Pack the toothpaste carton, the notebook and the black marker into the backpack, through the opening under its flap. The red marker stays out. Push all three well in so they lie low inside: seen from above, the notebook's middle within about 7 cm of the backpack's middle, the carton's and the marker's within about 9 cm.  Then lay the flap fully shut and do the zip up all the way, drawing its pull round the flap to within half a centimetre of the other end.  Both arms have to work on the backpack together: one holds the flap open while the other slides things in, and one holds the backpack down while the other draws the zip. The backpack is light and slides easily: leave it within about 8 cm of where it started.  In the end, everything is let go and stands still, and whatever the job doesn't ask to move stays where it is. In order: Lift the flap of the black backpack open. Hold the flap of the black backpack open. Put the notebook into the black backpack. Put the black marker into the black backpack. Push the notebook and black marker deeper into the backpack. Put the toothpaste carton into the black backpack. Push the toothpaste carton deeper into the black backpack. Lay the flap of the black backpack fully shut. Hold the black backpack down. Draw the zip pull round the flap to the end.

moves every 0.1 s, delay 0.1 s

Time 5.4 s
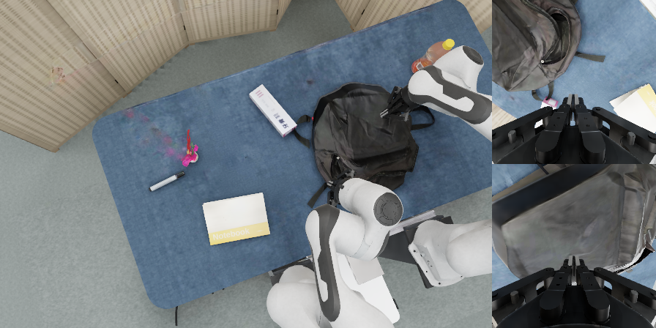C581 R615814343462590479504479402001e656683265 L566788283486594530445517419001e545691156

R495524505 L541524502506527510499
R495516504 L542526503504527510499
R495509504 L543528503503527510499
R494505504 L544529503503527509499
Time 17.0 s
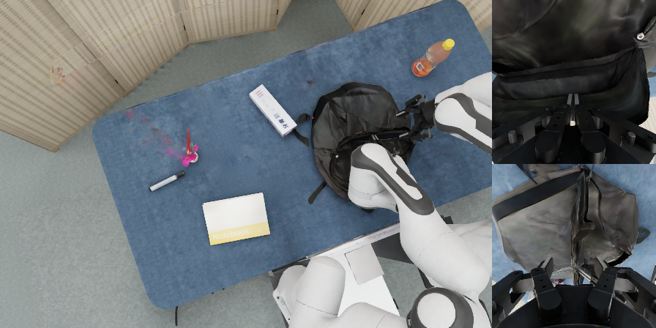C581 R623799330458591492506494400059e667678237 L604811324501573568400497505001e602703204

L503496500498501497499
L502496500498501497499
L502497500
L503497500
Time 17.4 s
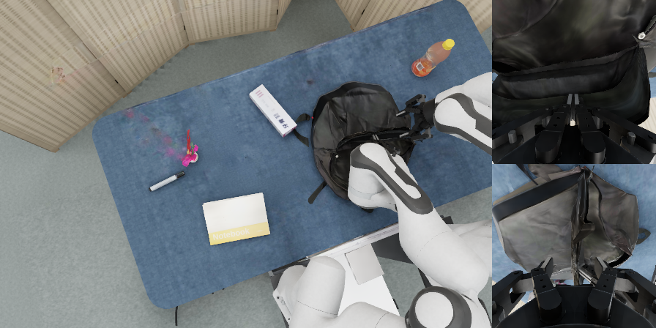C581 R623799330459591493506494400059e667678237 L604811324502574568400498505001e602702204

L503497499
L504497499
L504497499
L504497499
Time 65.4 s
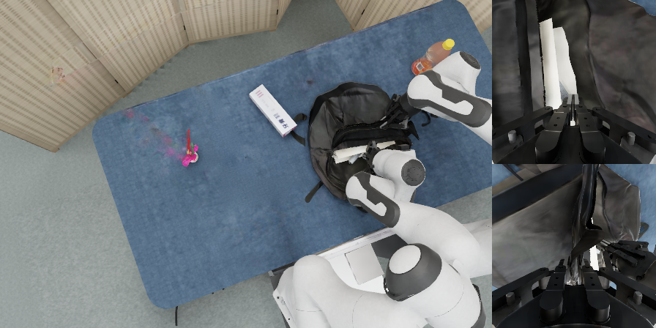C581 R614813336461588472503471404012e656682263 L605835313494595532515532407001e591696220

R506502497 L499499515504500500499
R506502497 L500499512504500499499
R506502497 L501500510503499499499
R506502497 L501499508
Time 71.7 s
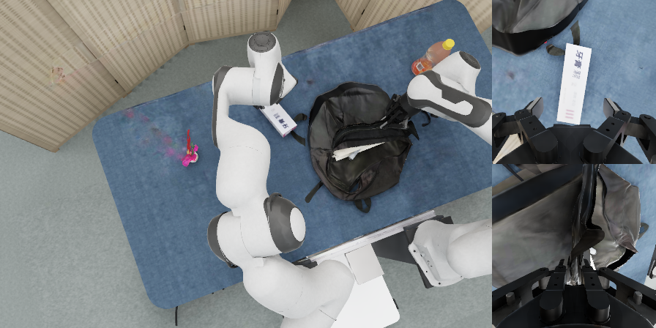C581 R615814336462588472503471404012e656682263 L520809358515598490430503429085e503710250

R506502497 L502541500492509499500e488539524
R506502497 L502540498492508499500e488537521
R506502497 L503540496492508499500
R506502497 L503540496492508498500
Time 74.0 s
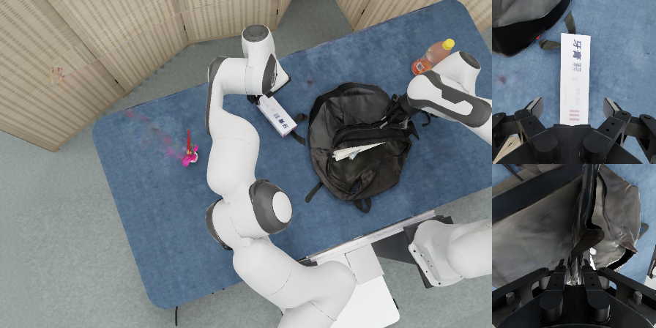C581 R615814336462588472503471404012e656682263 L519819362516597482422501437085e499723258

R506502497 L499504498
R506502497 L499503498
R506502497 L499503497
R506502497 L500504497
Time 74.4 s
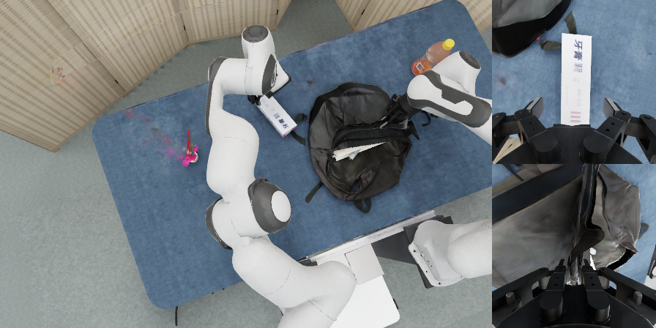C581 R615814336462588472503471404012e656682263 L519819362516597482422501437085e499724258

R506502497 L500504497
R506502497 L500504497
R506502497 L500504497
R506502497 L500504497
R506502497 L500504497
R506502497 L501503498
R506502497 L501503499
R506502497 L501502499
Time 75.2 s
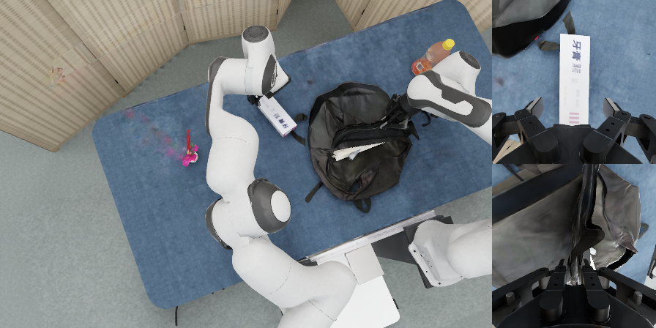C581 R615814336462588472503471404012e656682263 L519820362516597482422501437085e499724258

R506502497
R506502497
R506502497 L503512496
R506502497 L505523494
R506502497 L508533491499500501500
R506502497 L509539491
R506502497 L507531493e492511500
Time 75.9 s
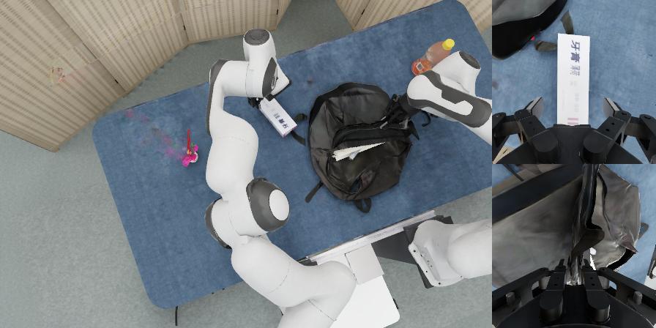C581 R615814336462588472503471404012e656682263 L520826359515597480422499437085e498726259

R506502497 L506527495e491511499
R506502497 L505522496
R506502497 L505516497503500499500
R506502497 L505514496
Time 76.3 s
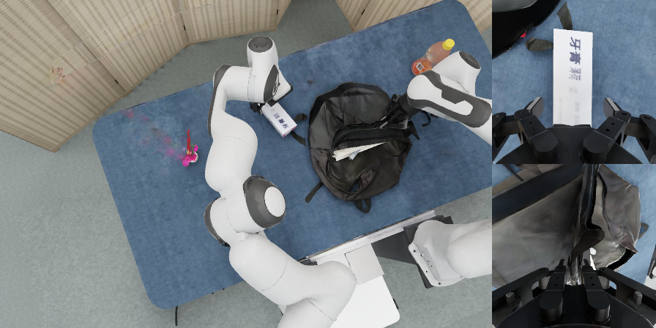C581 R615814336462588472503471404012e656682263 L521834358514597479422498438085e497730260

R506502497 L504513496
R506502497 L503512495
R506502497 L502509496
R506502497 L501509496
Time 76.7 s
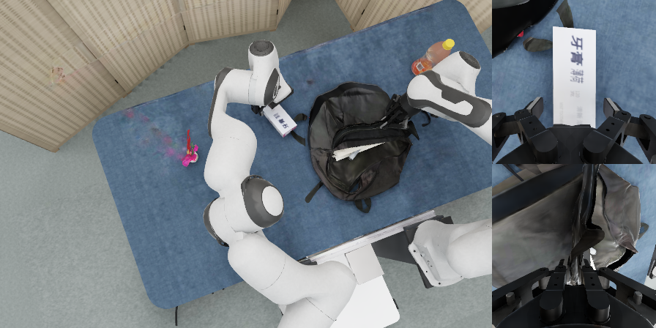C581 R615814336462588472503471404012e656682263 L522837358515597479421499438085e496731260

R506502497 L501510496
R506502497 L501511496
R506502497 L501513496e492506496
R506502497 L501510496e492505496
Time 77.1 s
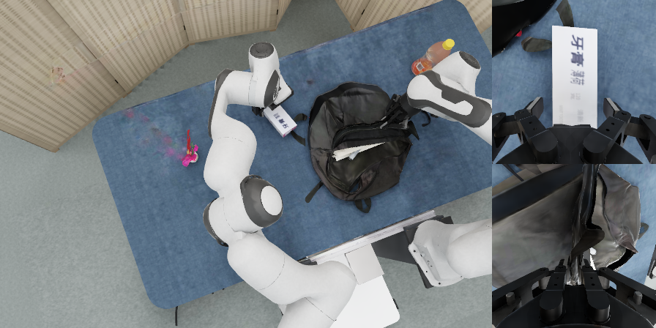C581 R615814336462588472503471404012e656682263 L522839357514597480421499439085e496732260

R506502497 L501507497
R506502497 L502504497
R506502497 L502501498
R506502497 L502500498
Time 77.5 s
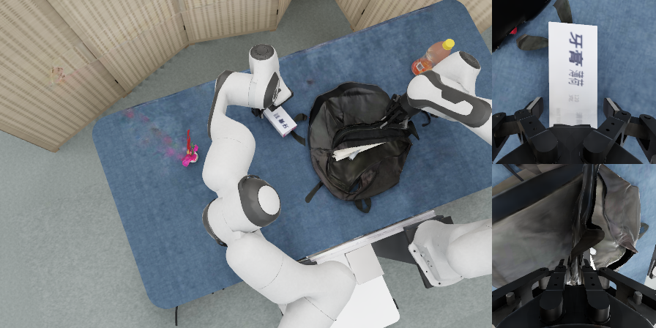C581 R615814336462588472503471404012e656682263 L522841357514597479421498438085e495734260

R506502497 L502500498
R506502497 L502501498
R506502497 L502501498
R506502497 L502501498
R506502497 L502501498
R506502497 L502501498
R506502497 L501501497
R506502497 L501501497
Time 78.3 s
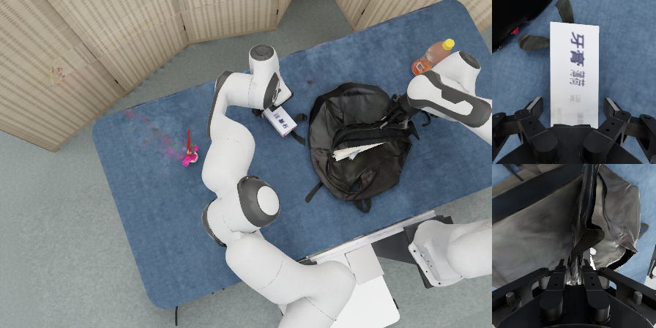C581 R615814336462588472503471404012e656682263 L523841357515597481422500438085e494734260

R506502497 L500500498
R506502497
R506502497
R506502497
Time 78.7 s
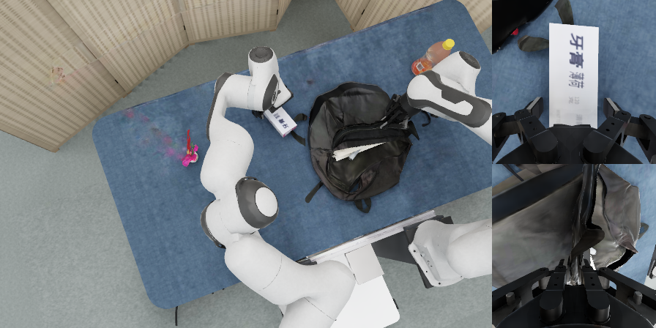C581 R615814336462588472503471404012e656682263 L523841357516597481422501438085e494734259

R506502497
R506502497
R506502497 L499500499500500500460
R506502497 L499500499500500500460
R506502497 L499500499500500500460
R506502497 L499500499500500500460
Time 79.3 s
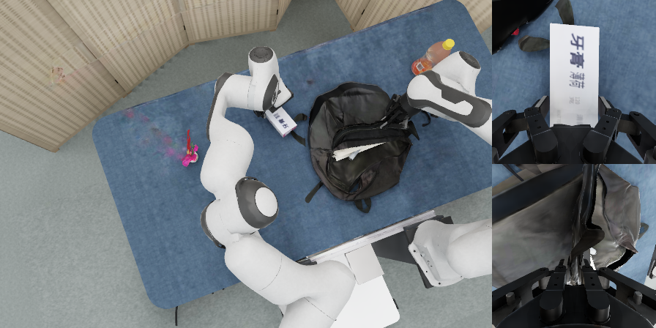C581 R615814336462588472503471404012e656682263 L523841357516597481422501438056e494734259

R506502497 L499500499499500500460
R506502497 L499501499499500501460
R506502497 L499501499499500501460
R506502497 L499501499499500501460
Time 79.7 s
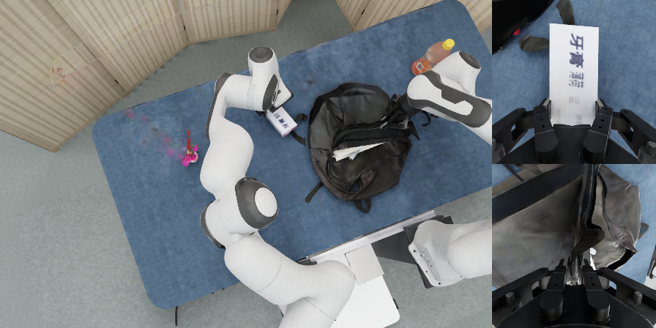C581 R615814336462588472503471404012e656682263 L523841357516597482422501438053e494733259

R506502497
R506502497
R506502497
R506502497
R506502497
R506502497
R506502497 L498486499
R506502497 L496471500499499501490
R506502497 L496458493500496502490
R506502497 L497446487501493502490
R506502497 L502442472501489503490
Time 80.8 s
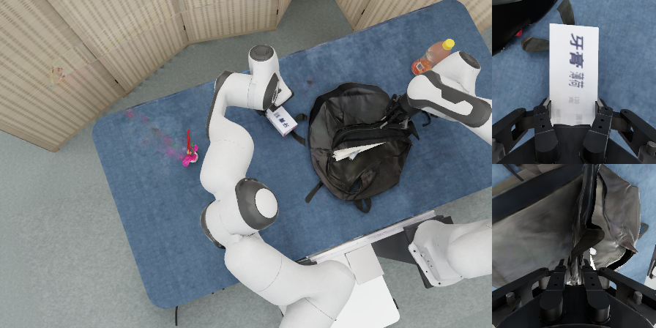C581 R615814336462588472503471404012e656682263 L522835357515597482424500435053e493730257

R506502497 L507444455501487503490
R506502497 L513454444500485503490e496441448
R506502497 L517465441501485503490e499444447
R506502497 L519473441501485502490
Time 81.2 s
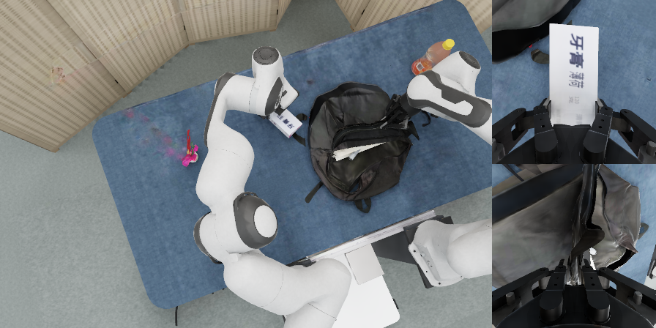C581 R615814336462588472503471404012e656682263 L524822347512598485434497425052e492719247

R506502497 L516481453501489501490
R506502497 L517483455501488501490
R506502497 L519483457502487501490
R506502497 L522481455502485501490
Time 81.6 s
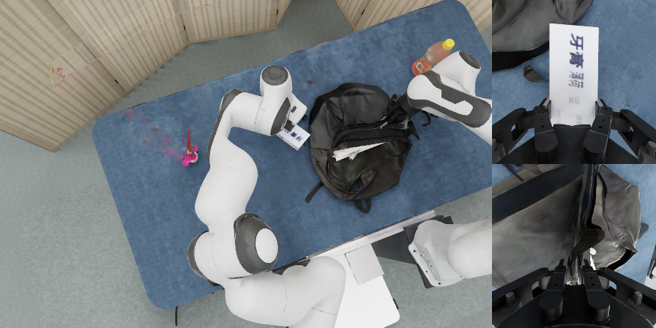C581 R615814336462588472503471404012e656682263 L529819335512598488444497418052e491709236

R506502497 L518483461502488501490
R505502497 L518484460501487502490
R505502497 L520486460501486502490
R505502497 L525486458502485502490
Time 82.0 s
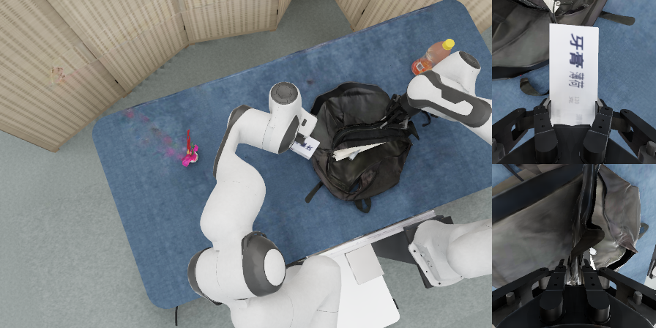C581 R615814336462588472503471404012e656682263 L536816324513599491454498411052e494702227

R505502497 L520489465502488502490
R505502497 L522492465501487502490
R505502497 L524494466501486502490
R505502497 L530494466501484501490
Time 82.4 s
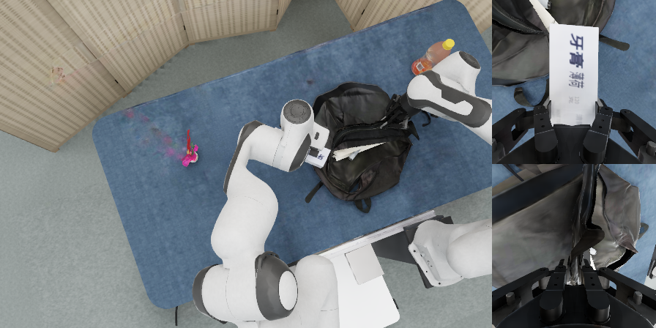C581 R615814336462588472503471404012e656682263 L543813314513599495466499406052e498695219

R505502497 L525495472501487501490
R505502497 L527497474501487500490
R505502497 L530498476501486500490
R505502497 L535498476502484499490
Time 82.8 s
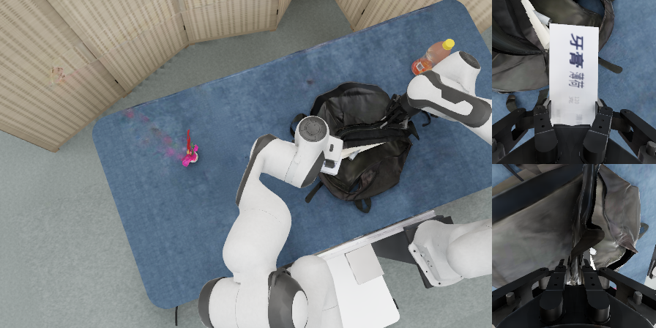C581 R615814336462588472503471404012e656682263 L552812305513599498478500402052e502691213

R505502497 L529499481501487499490
R505502497 L531501483501486499490
R505502497 L534502486500485499490
R505502497 L540502487501484498490
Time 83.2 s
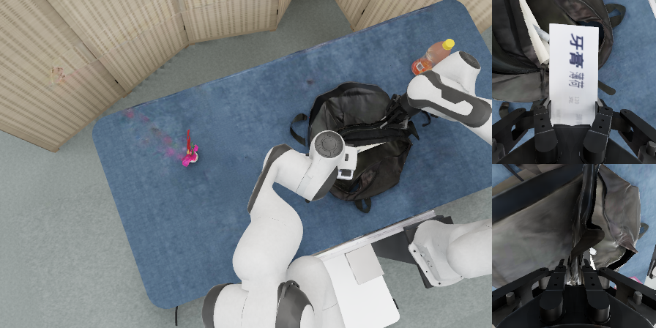C581 R615814336462588472503471404012e656682263 L563811299515599501491502400052e504689210

R505502497 L532502490501487499490
R505502497 L534503493501487499490
R505502497 L536504497500486498490
R505502497 L542504499500484498490
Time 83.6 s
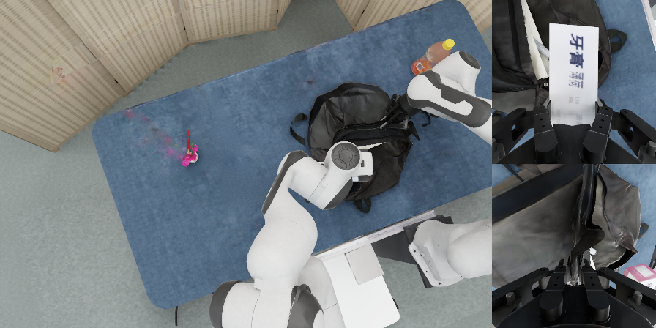C581 R615814336462588472503471404012e656682263 L574811295517599504504503400052e509687211

R505502497 L536504500500487499490
R505502497 L538506503500487499490
R505502497 L541507507500486498490
R505502497 L545508509500484498490
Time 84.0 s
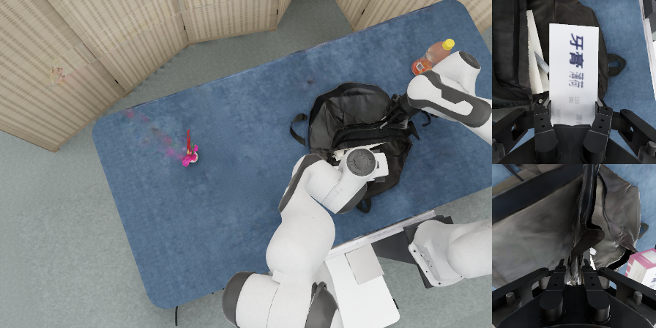C581 R615814336462588472503471404012e656682263 L586812293519598505517502401052e516685215

R505502497 L534507510501488499490
R505502497 L533509515501488500490
R505502497 L534510521501487499490e566491515
R505502497 L531509523501488499490e565493513
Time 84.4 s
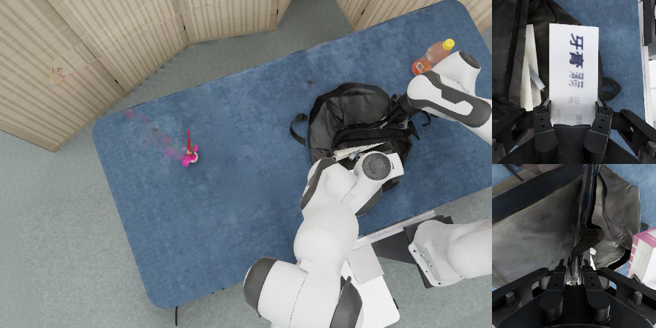C581 R615814336462588472503471404012e656682263 L598815292523597505529498404052e527683220

R505502497 L530513526503490501490
R505502497 L528517529504491502490
R505502497 L523521530505493502490
R505502497 L519521531505495502490e525513537
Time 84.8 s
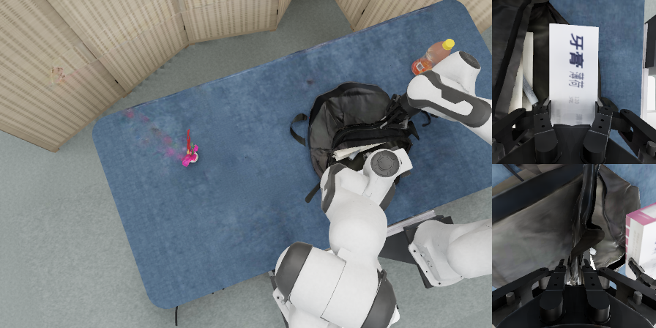C581 R615814336462588472503471404012e656682263 L606820295523597506537497407052e540682225

R505502497 L516516528504496500490e509513536
R505502497 L513518524503497500490e491518543
R505502497 L512519519501498498490
R505502497 L513516513499498495490
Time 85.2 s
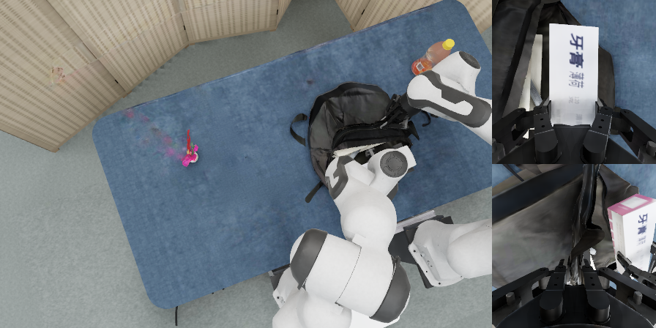C581 R615814336462588472503471404012e656682263 L608825300517598512540504408052e544685232

R505502497 L512514513498499494490
R505502497 L511511513498499494490
R505502497 L510509514499499495490
R505502497 L510508514500499496490
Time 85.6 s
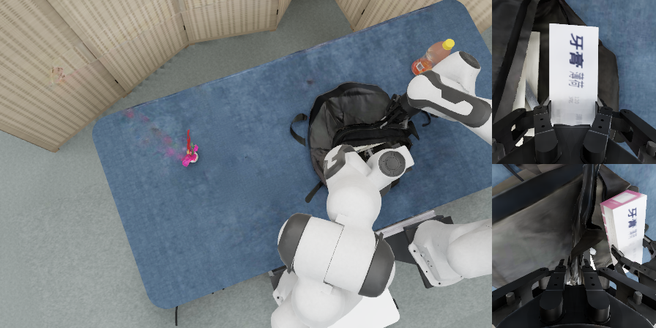C581 R615814336462588472503471404012e656682263 L609829300519598510540502408052e539689240

R505502497 L509507514500500496490
R505502497 L509507514499500497490
R505502497 L508506513499500497490
R505502497 L507504512
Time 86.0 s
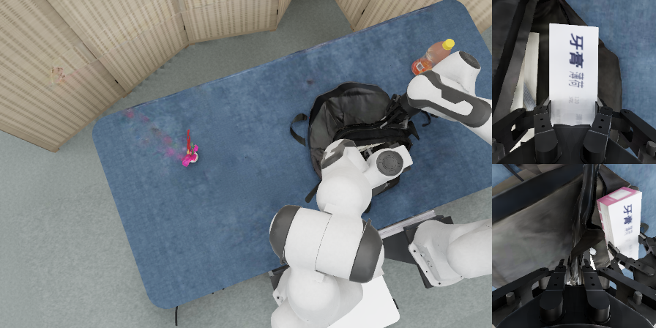C581 R615814336462588472503471404012e656682263 L610831301520597510540501408052e536691245

R505502497 L506502511e486512515
R505502497 L505500511e488510512
R505502497 L505499511
R505502497 L504498511
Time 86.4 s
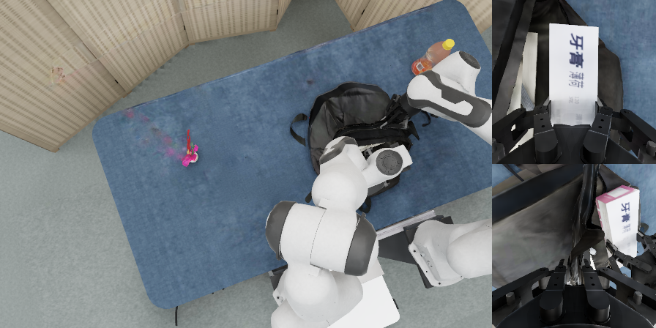C581 R615814336462588472503471404012e656682263 L610832301520597510540501408052e535693247

R505502497 L504498511
R505502497 L504498510
R505502497 L504497510
R505502497 L504497510
R505502497 L504497510
R505502497 L505497510
R505502497 L505498510
R505502497 L505498509
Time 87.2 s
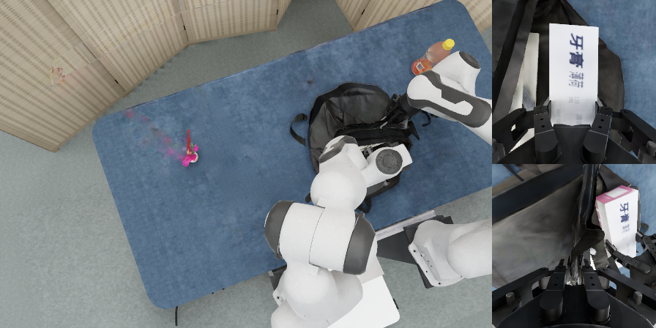C581 R615814336462588472503471404012e656682263 L610832302521597510540501408052e534693247

R505502497 L504499507
R505502497 L503499506
R505502497 L503499505
R505502497 L503499506
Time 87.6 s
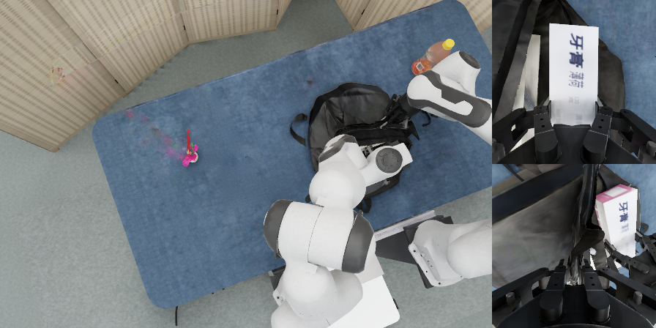C581 R615814336462588472503471404012e656682263 L611832303521597510540500409052e534694248

R505502497 L503498506
R505502497 L503498506
R505502497 L503498506
R505502497 L503499505
R505502497 L503499505
R505502497 L503499505
R505502497 L503499504
R505502497 L502499504
R505502497 L502499503
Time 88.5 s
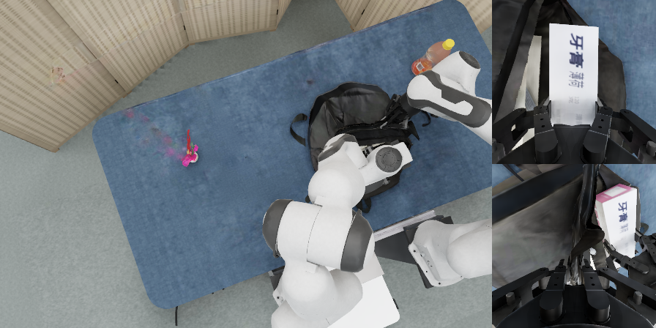C581 R615814336462588472503471404012e656682263 L611832303521597510540500409052e533694248

R505502497 L502499503
R505502497 L502499503500500499516
R505502497 L502499503500500499516
R505502497 L502499503500500499516
R505502497 L502499503500500499511
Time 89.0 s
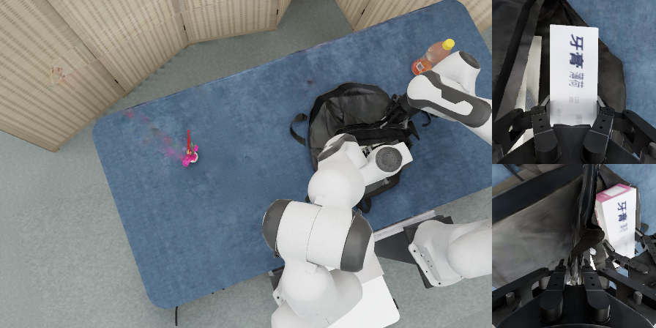C581 R615814336462588472503471404012e656682263 L611832303521597510540500409068e533694248

R505502497 L502500503
R505502497 L501500502
R505502497
R505502497
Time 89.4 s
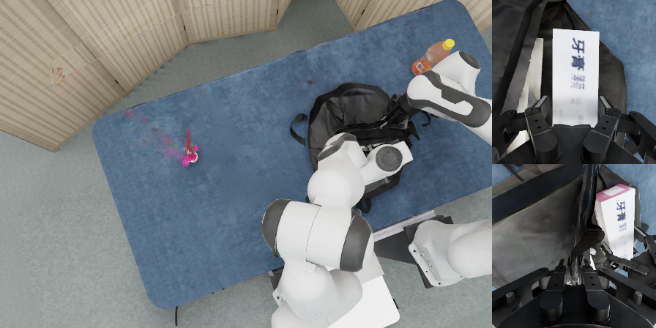C581 R615814336462588472503471404012e656682263 L611832304522597510541500409068e533694248

R505502497
R505502497
R505502497
R505502497
R505502497
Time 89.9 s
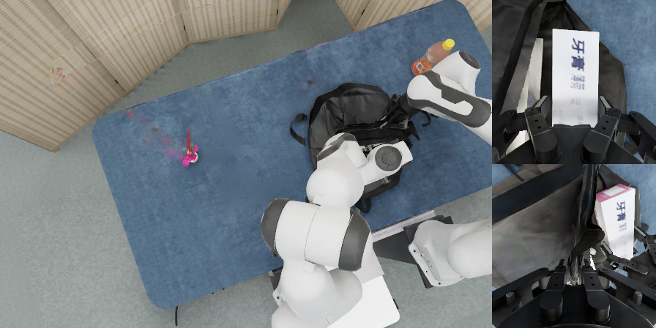C581 R615814336462588472503471404012e656682263 L611832304522597510541500409068e532694248

R505502497 L499491499
R505502497 L498481498
R505502497 L498473495501500501500
R505502497 L496471492501501502500e488486474
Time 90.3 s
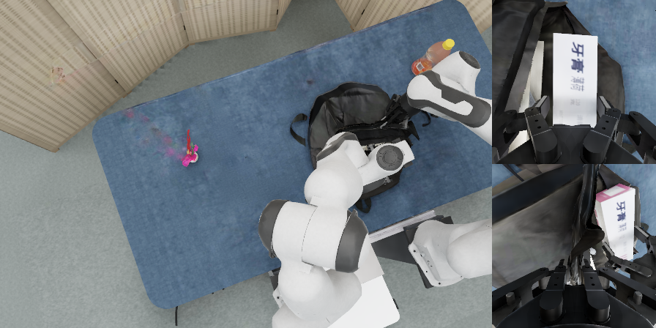C581 R615814336462588472503471404012e656682263 L612827304523597511541500409068e530694246

R505502497 L496480482502503506460e503482472
R505502497 L497490474503505510460
R505502497 L499499467505507514460
R505502497 L498504464507508517460
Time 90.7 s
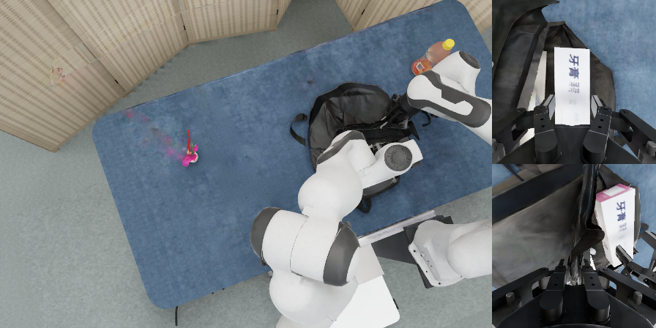C581 R615814336462588472503471404012e656682263 L615821301522597511537502407038e528691242

R505502497 L496505466509508519462e550474464
R505502497 L493506470511507520475e552475463
R505502497 L491511476510505517488
R505502497 L491517481509504514500
